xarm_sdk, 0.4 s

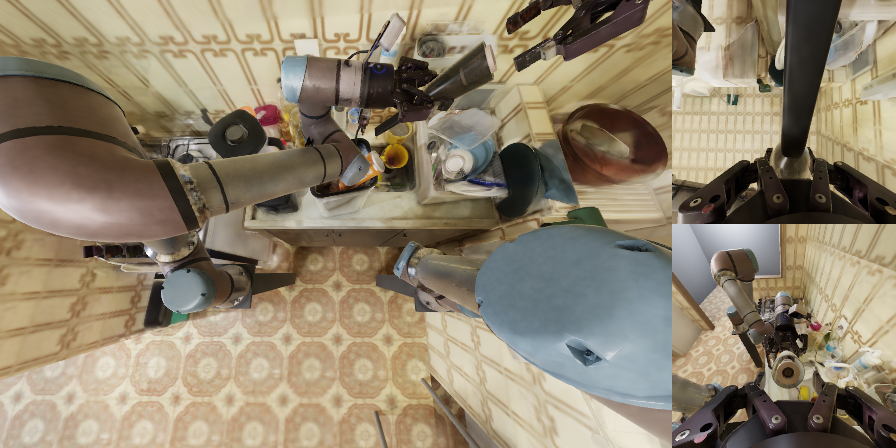R 404 -292 615, 4 64 -76, 100 -7 -1, 76. L 407 -231 531, -3 -100 -5, 100 -3 0, 54. Camera 52 -18 833, 25 1 -97, 1 -100 -1
right.set_servo_cartesian([404.1, -291.5, 614.6, -179.4, -40.2, 85.4])
right.set_gripper_position(736)
left.set_servo_cartesian([407.5, -230.5, 531.2, 175.1, 87.3, 83.1])
left.set_gripper_position(529)

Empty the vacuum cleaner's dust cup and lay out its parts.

right.set_servo_cartesian([404.8, -278.4, 600.2, -179.4, -40.2, 85.4])
right.set_gripper_position(542)
left.set_servo_cartesian([407.6, -230.6, 531.3, 175.2, 87.4, 83.3])
left.set_gripper_position(144)
